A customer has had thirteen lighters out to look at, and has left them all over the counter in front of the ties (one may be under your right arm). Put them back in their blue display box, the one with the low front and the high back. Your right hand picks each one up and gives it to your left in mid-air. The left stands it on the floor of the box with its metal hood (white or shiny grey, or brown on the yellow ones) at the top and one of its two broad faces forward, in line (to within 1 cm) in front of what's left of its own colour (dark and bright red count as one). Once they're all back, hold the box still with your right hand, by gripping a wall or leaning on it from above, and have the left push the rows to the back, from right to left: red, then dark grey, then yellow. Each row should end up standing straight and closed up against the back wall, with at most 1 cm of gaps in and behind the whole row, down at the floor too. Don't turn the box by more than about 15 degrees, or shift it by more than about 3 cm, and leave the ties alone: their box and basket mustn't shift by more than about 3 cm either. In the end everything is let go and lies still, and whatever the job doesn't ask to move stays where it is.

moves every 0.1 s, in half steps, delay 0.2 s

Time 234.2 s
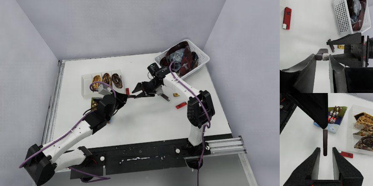C560 R495700362438578490470488595028 L476693355524538589565425514023

R626460456536494479500 L348520473482532601490
R647494450537492467500 L340528446473544606490
R657516451538490459500 L342540427465550607490
R664536456540486451500 L372560421460552593490
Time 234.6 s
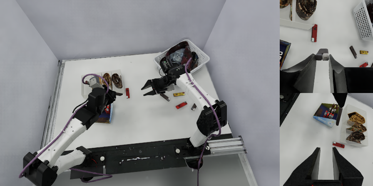C560 R511689358442581506469470590028 L453690358511547587587453514023

R668550460539482445500 L400570425461550577490
R671564474537480439500 L448574446468542551490
R670576488532478434500 L479568462477532532490
R670586508526474430500 L498556474484524519490
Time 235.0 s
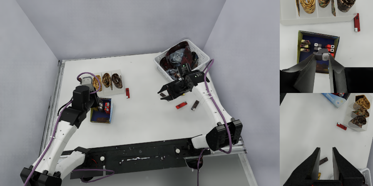C560 R535692354460588524459459581028 L434694351503562578599491504023

R671592524520472427500 L502550478487516511490
R671592542514472429500 L503536482491512507490
R672592553510472431500 L503530486492508503490
R666592554504474434515 L503530486492508503490
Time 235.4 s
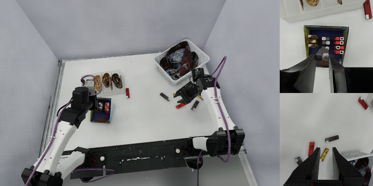C560 R559703355485594532441466573028 L433698350504565576600497497023

R660590552499474438515 L503530486492508503490
R641584544497478446511 L503526488494506503490
R629582541496480453500 L503514492
R598582530495484463500 L502504496
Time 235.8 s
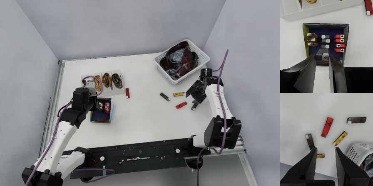C560 R582716363508595531427484567042 L433701348505567574600498495023

R575582520496488472500
R545570514500492482500
R529558510501496488500
R521536510503500490500
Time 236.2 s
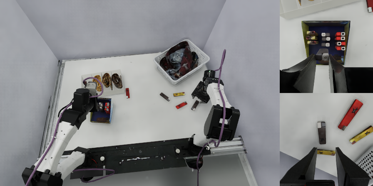C560 R592728365518594529421496562042 L433701348505567574600499494023

R515522507501500492500
R514514503500502494500
R510512499
R510514497
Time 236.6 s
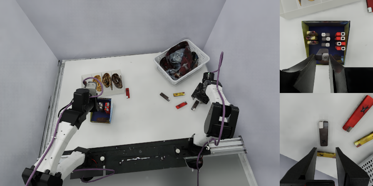C560 R594730367520593532421496561042 L433701348505567574600499494023

R510514495
R508512495
R506510495
R504504496
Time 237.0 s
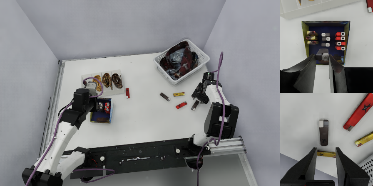C560 R594731367521593531421497561042 L433701348505567574600499494023

hold
hold
hold
hold
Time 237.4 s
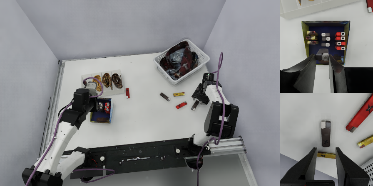C560 R595732367522593530421498562042 L433701348505567574600499494023

R498506500 L500516502
R500512502 L501532506498500498490
R500526502 L501560508496500500490
R500538504 L503574514496500498490
R500546504 L505584516498500498490
R500546506 L507584517498500498490
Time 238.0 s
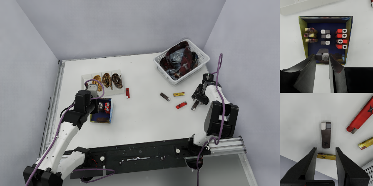C560 R595735366522593530421499562042 L433710347505571571600499494023

R499534510 L506560519
R501524512 L506536523508500497490
R501510512 L506514525510500495490
R499504510 L504504522510500495490
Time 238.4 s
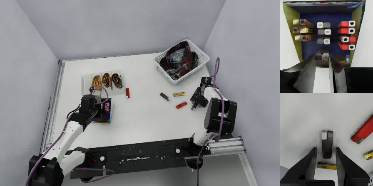C560 R595742365521593529421499562042 L433724346504574567600500493023

R499500508 L504498518508500497490
R499500508 L503498514506500499490
R500500506 L501498512
R498500504 L501498508
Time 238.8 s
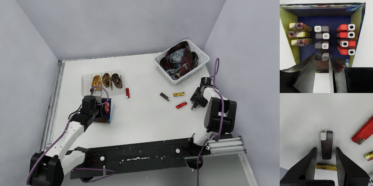C560 R595742366522593530421498562042 L434724348506572569600499493023

L500500506
L500500506
L500500506
hold
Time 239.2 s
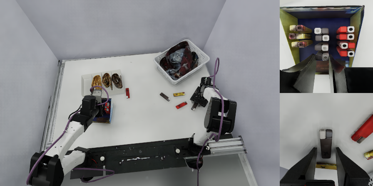C560 R595742367522593531421498562042 L434724348506571570600499493023

hold
hold
hold
hold
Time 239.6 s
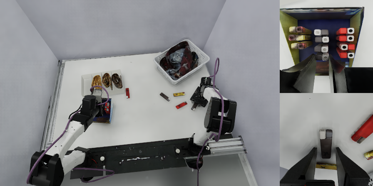C560 R595742367522593531421498562042 L434724349506571570600498493023

R500502500498500500469 L500504498498500500514
R500500500498500500469 L498508498496500500508
R500500500500500500478 L498508498496500500506
R498500500500500502490 L498506498
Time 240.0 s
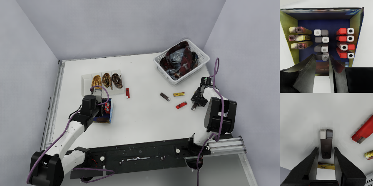C560 R595742367522593530421499562023 L434725349506571570600499493033

R498500500500500502490
R498500500500500502490
R498482502 L500484502506500499500
R498462504 L500468504512500497500
R486424501502500504490 L500442504523500494500
R474384502503500506490 L500420504531498493500
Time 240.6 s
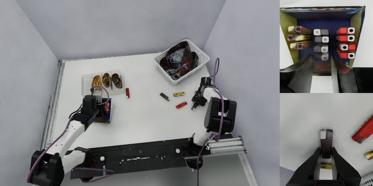C560 R595742366522593529421499562023 L434725349506571570600498493030

R446366497511500515490 L500432502527498494500
R417364489514502521490 L498454500516498495500
R382388468513504533490 L498482500506500499500
R361408456509506541490 L500496500
